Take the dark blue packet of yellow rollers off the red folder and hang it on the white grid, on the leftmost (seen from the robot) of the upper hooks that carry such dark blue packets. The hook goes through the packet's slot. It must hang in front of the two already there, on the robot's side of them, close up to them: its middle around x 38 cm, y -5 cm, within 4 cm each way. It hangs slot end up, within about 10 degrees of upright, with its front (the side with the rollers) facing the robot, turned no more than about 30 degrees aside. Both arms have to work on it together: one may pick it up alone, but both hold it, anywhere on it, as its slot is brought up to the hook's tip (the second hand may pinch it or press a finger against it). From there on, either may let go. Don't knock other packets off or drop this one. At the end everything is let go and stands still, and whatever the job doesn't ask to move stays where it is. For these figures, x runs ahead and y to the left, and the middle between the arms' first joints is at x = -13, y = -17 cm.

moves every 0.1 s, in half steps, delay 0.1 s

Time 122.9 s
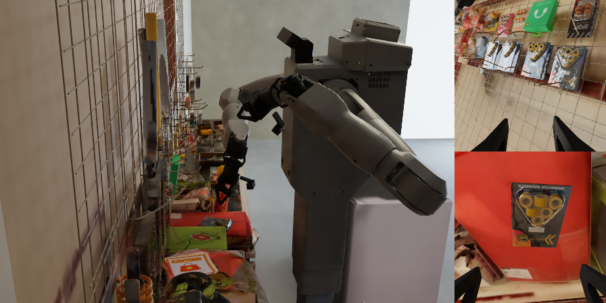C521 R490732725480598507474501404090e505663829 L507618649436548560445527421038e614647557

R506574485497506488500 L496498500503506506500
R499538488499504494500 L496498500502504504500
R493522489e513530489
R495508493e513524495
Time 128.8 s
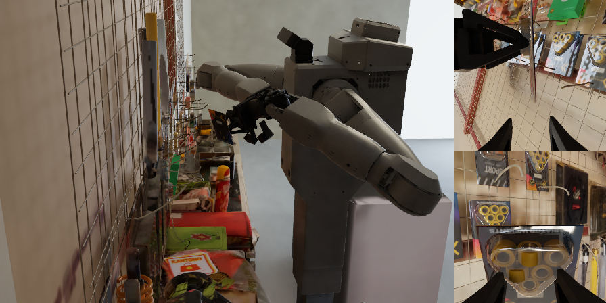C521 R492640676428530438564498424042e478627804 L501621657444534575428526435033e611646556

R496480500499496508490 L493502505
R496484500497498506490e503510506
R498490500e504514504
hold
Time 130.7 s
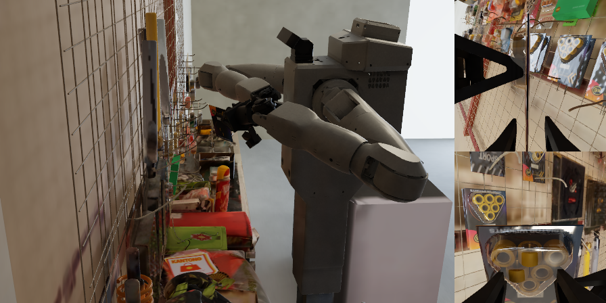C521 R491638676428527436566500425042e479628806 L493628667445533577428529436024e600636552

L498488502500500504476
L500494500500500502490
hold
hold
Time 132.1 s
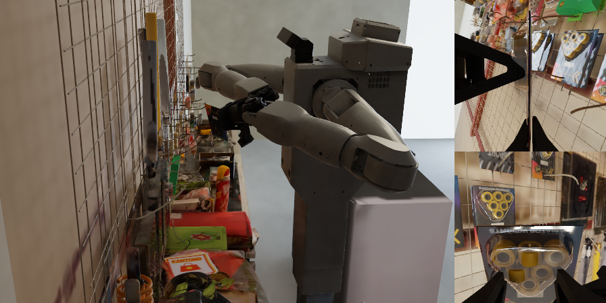C521 R486637676422526443559500420042e479629804 L487626668452532582422527444003e592627551

R463518488500518498490e490530465 L453518487500516498497
R477518489500512498490 L465514490500510498497
R485510492500508500490 L475510493500506500497
R493504495 L488506497
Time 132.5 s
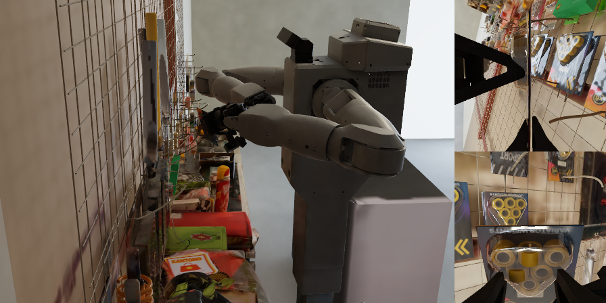C521 R480640675418527450552500414042e477633799 L480629666459532585417527450003e586620550

L494502497
hold
hold
R488508499 L486508496
R478514498 L476512495
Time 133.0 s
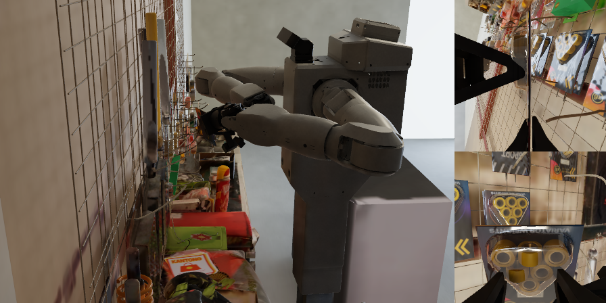C521 R479641674417526451551500414042e477633799 L479629666460532586417527451003e585619550

R478514498 L475512493
R482508496 L480510496
R486504496 L482508498
R486504498e506520505 L484506498
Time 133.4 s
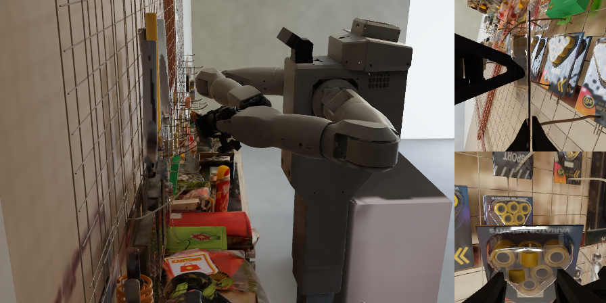C521 R475643674417527452550500414042e477635799 L475632665460532586417527451003e582616551

R486506498e506524505 L484506498
R488510497 L484506496e488476503
R486508496 L484506496e488472503
R492502497 L488498497
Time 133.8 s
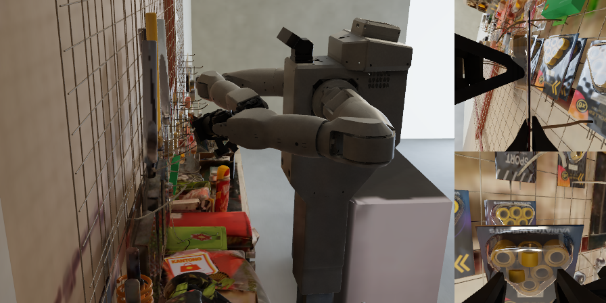C521 R472645673417527452550501414042e478637800 L473634665460531586417528451003e580614551

L494492499
L498496500
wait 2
L498500498498500500525
L498498500498500500525
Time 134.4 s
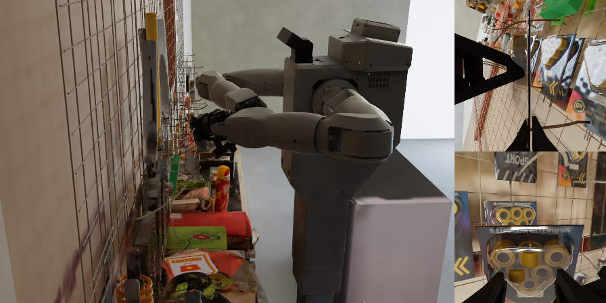C521 R472645673417527451550500414042e478637800 L472633664460532586417527451009e580612551

L500498500500500500519
L504500502
hold
hold
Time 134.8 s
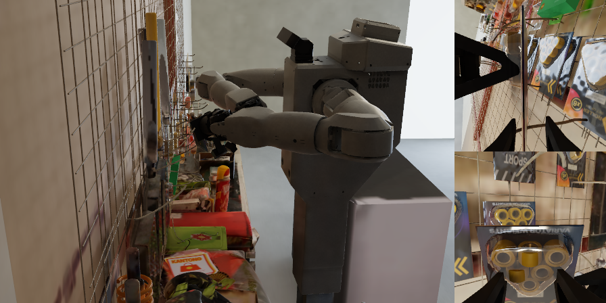C521 R472645673417527451551500414042e478637800 L471633664459532586417527451027e581614551

hold
R492500499 L510494481500500500506
R484500498500502500490 L518486462500500500506
R471504491498510504490 L526478449
R477506493498508504490 L520482462
R475512487498510504490 L524480463
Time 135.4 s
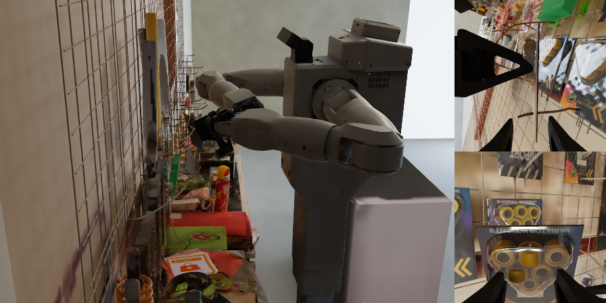C521 R467645673414525455546501411042e478638800 L475631656459532585418527450031e588622550

R489508489498506502490e500528480 L523486474
R476512485497510506490e499538472 L538480466
R468518482497514508490 L553484460
R464520482495516509490 L563484463e564596521
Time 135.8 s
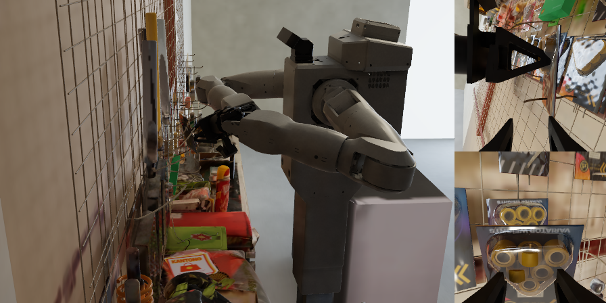C521 R463646671411521460541500409042e478642796 L481629651460533585417527451031e594632551

R472520479495514509490 L560486467e562586523
R484516484497510508490e505544472 L545496479
R489514489498506504490e510548483 L529506489
R496514496 L512506497
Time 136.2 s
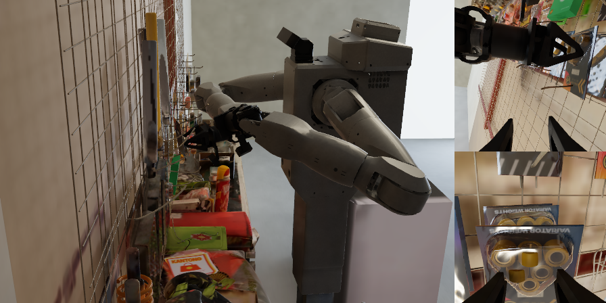C521 R458649667406513467533500406042e477648790 L491626646459532586417527450031e604645555

R500510498 L506500501
hold
hold
R500502500500500500521
R500500500500500500521
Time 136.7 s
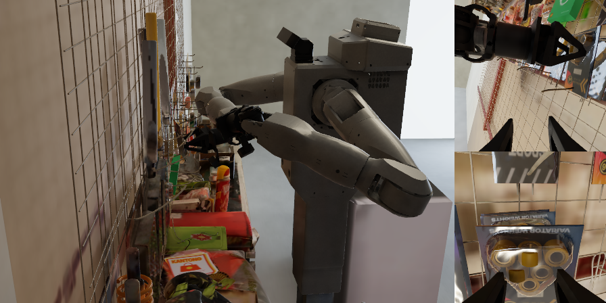C521 R458650667406514468533500406043e478651789 L491626646459532585417527450031e605647555

R500500500500500500519
hold
hold
hold
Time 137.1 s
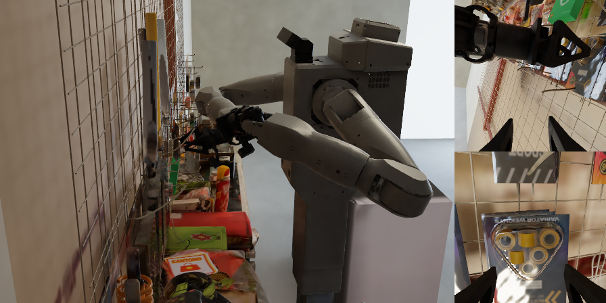C521 R458650667406514468533500406061e478651789 L492626646459532586417527451031e605647555

hold
R513498506
R529496509
R556494520500494500500
R575492529500488500500e519534528
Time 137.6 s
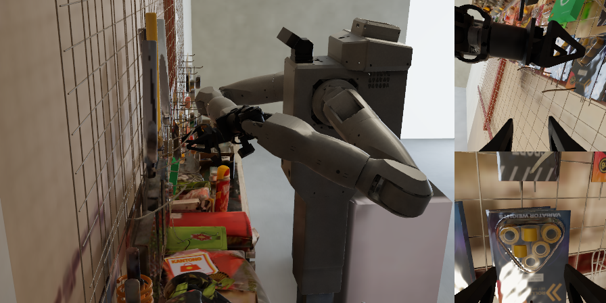C521 R461649669406514468533500405061e479652790 L492626646459532586417527451031e605647555

R578492539500484500500e527538545
R571502544500484498500
R554506536502486498500
R537496526500488500500
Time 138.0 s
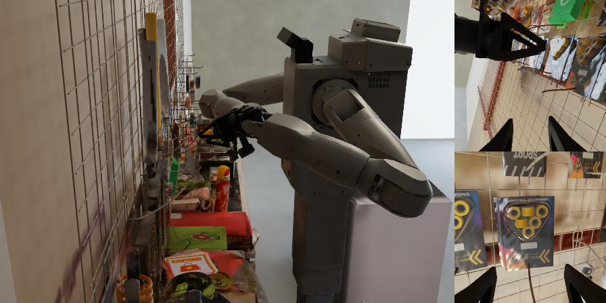C521 R476647676410513458542500409061e482656796 L492626646459532586417527451031e605647555

R517498514e516518522
R505500507e511520507
R502506500
R502508498
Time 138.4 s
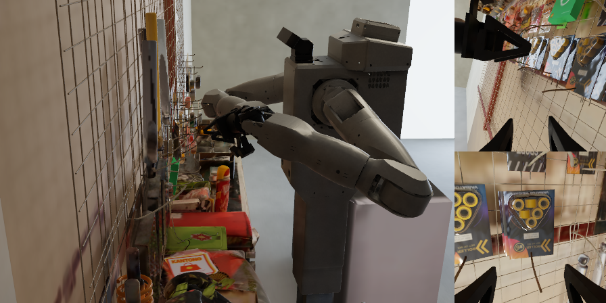C521 R479646679411512456545500411061e485657801 L492626646459532586417527451031e605647555

R502504498
R502504498
hold
hold
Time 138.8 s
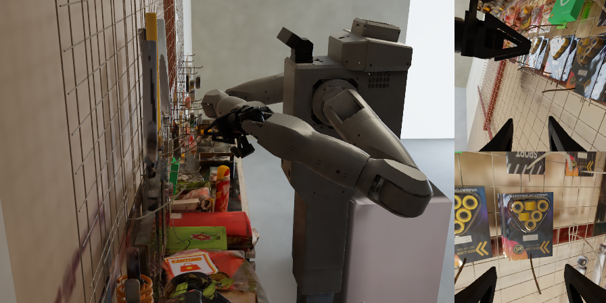C521 R479646679411512455545500411061e485657802 L492626646459532586417527451031e605647555

hold
hold
hold
hold
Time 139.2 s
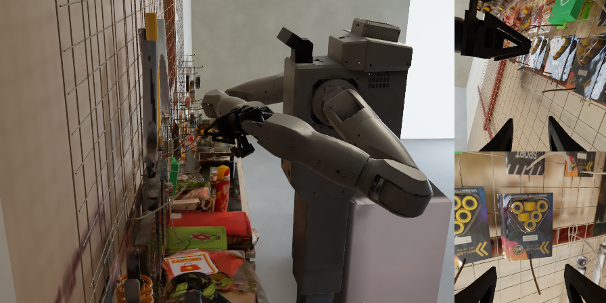C521 R479646679411512455545500411061e485657802 L492626646459532586417527451031e605647555

hold
hold
hold
hold
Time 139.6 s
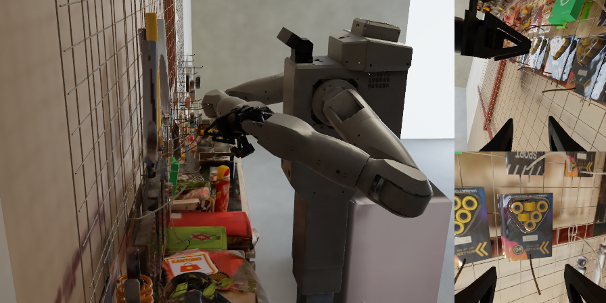C521 R479646679411512455545500411061e485657802 L492626646459532586417527451031e605647555

done
